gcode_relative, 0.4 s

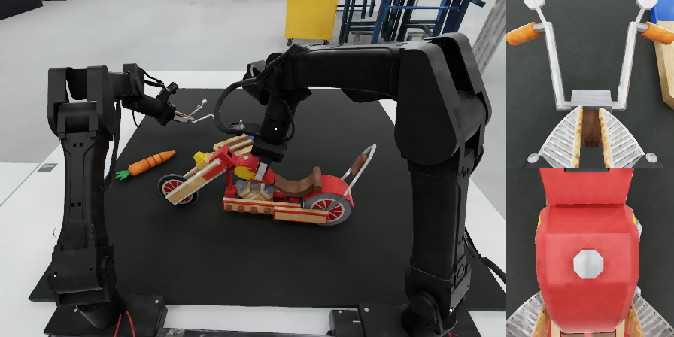R 284 3 153, -2 25 -97, 99 -11 -5, 42. L 591 271 100, 49 -62 -61, -78 -63 0, 11. Camera -195 -3 566, 75 4 -66, 4 -100 -1

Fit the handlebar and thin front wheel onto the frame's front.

T1 G91 G1 X0.1 Y-0.7 Z0.3 A0.0 B-0.2 C0.0 S0.0
T2 G91 G1 X0.0 Y0.0 Z0.0 A0.0 B0.0 C0.0 S0.0
